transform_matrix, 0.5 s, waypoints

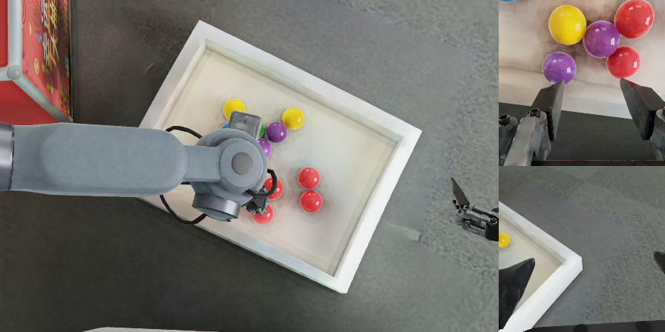R 310 -340 240, 79 21 -58, 27 -96 1, 101. L 264 16 99, -2 -3 -100, -20 -98 3, 50. Camera 122 -8 1188, 19 1 -98, 4 -100 0
right matrix: 0.555 0.267 0.788 0.310 0.159 -0.964 0.214 -0.340 0.817 0.006 -0.577 0.240; gripper: 0.101
left matrix: 0.979 -0.203 -0.025 0.264 -0.204 -0.979 -0.028 0.016 -0.019 0.032 -0.999 0.099; gripper: 0.050

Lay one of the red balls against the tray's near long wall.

left matrix: 0.996 -0.092 -0.013 0.259 -0.092 -0.996 -0.012 -0.012 -0.012 0.013 -1.000 0.092
